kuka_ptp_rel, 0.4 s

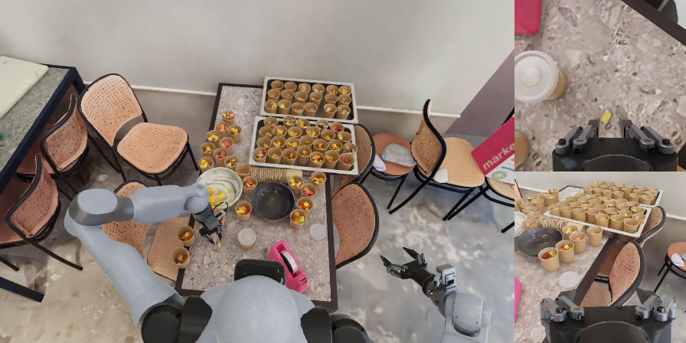R joints -132 49 109 122 50 -36 -54, 300 -455 262, 75 29 -60, 37 -93 1, 90. L joints 131 43 -71 -104 -17 -8 51, 375 179 51, -15 -18 -97, -65 76 -4, 29. Camera -101 6 1298, 56 2 -83, 7 -100 2

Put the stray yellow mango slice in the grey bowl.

L: PTP_REL {A1 0.41, A2 4.90, A3 -0.07, A4 0.81, A5 8.61, A6 -8.75, A7 0.15}
L: GRIP(28.0)
